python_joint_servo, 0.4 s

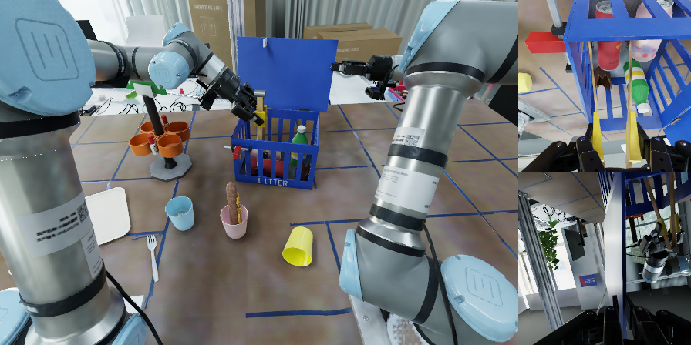R joints 61 -51 62 -8 -21 8, 675 -305 331, 15 99 2, -97 14 20, 13. L joints -102 -110 -93 -65 46 272, 535 -64 243, -13 -69 -71, 97 -23 5, 48. Camera -144 -25 651, 73 -3 -68, -6 -100 -2
right.servo_j([1.065, -0.890, 1.076, -0.141, -0.370, 0.132])
right.gripper.move(0.013)
left.servo_j([-1.779, -1.920, -1.621, -1.132, 0.798, 4.741])
left.gripper.move(0.048)

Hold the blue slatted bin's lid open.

left.servo_j([-1.778, -1.931, -1.633, -1.113, 0.798, 4.743])
left.gripper.move(0.047)
